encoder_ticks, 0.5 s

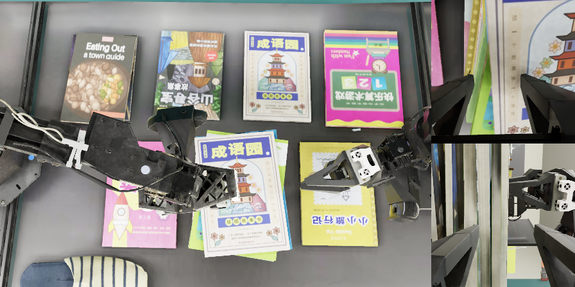R joints -7 26 77 -29 -102 -97, -60 -157 117, -36 93 1, -1 -1 100, 47. L joints -13 12 10 2 58 -110, -89 38 130, 0 -17 -98, 11 -98 17, 39. Camera -169 0 809, 25 2 -97, 2 -100 -2
1967,2347,2928,1723,882,945,47,1904,2186,2159,2074,2712,797,39

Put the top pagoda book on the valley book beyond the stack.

1967,2347,2928,1723,882,945,46,1918,2238,2081,2071,2741,814,38
